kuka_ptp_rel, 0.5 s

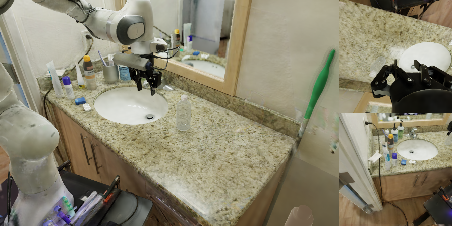R joints -12 -12 -5 -138 -1 128 -7, 451 -140 178, 3 0 -100, 18 98 0, 63. Camera -312 -538 650, 77 30 -56, 36 -93 0

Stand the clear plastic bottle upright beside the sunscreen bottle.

PTP_REL {A1 -2.57, A2 5.14, A3 -2.69, A4 7.62, A5 0.17, A6 -2.36, A7 2.16}
GRIP(63.9)
